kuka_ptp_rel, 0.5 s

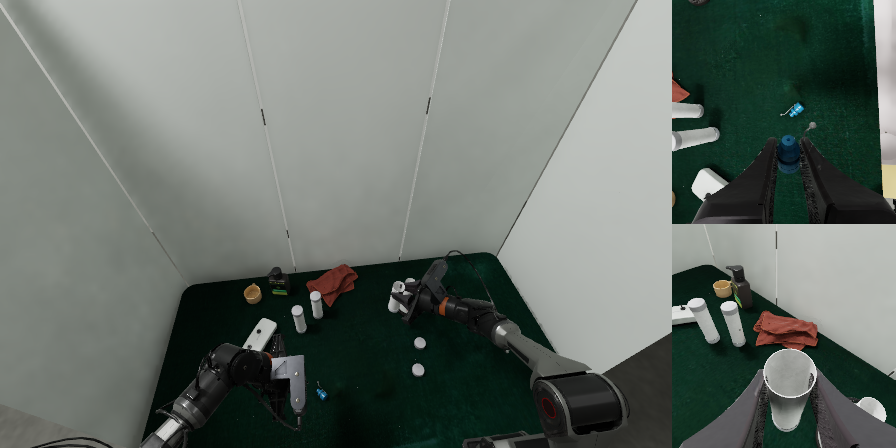R joints 3 87 -42 -83 -38 55, 372 -155 228, 64 64 -43, 72 -69 5, 31. L joints -32 64 -48 -19 58 68, 170 127 233, 19 -42 -89, -98 -1 -21, 17. Camera -80 37 975, 70 -4 -71, -8 -100 -3

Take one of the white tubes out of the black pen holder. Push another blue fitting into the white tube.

R: PTP_REL {A1 8.18, A2 -0.55, A3 3.18, A4 3.88, A5 -4.22, A6 -8.93}
R: GRIP(0.0)
L: PTP_REL {A1 6.03, A2 -6.19, A3 -2.00, A4 -11.31, A5 1.67, A6 7.23}
L: GRIP(0.0)
